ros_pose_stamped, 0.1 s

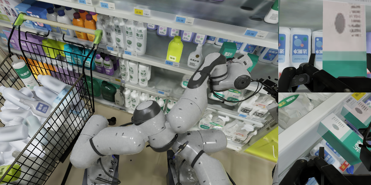R 291 -619 424, 90 21 -37, 13 69 71, 66. L 489 -469 428, 90 -17 -40, 18 98 -1, 89. Camera -311 16 1141, 60 1 -80, 2 -100 0
right_pose: {position: {x: 0.2906, y: -0.6192, z: 0.4244}, orientation: {x: 0.261, y: 0.787, z: 0.292, w: 0.477}}
right_gripper: {position: 0.0661}
left_pose: {position: {x: 0.4886, y: -0.4695, z: 0.4279}, orientation: {x: 0.074, y: 0.834, z: -0.052, w: 0.544}}
left_gripper: {position: 0.0888}

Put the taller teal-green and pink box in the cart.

right_pose: {position: {x: 0.2906, y: -0.6194, z: 0.4241}, orientation: {x: 0.261, y: 0.787, z: 0.293, w: 0.476}}
right_gripper: {position: 0.0664}
left_pose: {position: {x: 0.4894, y: -0.4689, z: 0.4272}, orientation: {x: 0.077, y: 0.834, z: -0.051, w: 0.544}}
left_gripper: {position: 0.0489}
